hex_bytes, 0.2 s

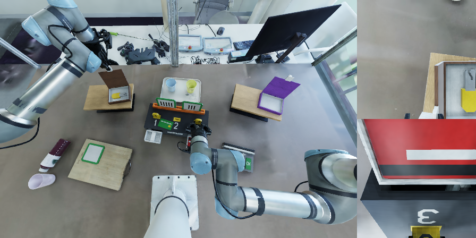R 110 666 223, 11 67 74, -99 0 15, 37. L -425 547 546, 0 100 0, 18 0 -98, 37. Camera 802, -1 94 35, 100 1 0

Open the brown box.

800800800800800800EF18018037E1800800800918
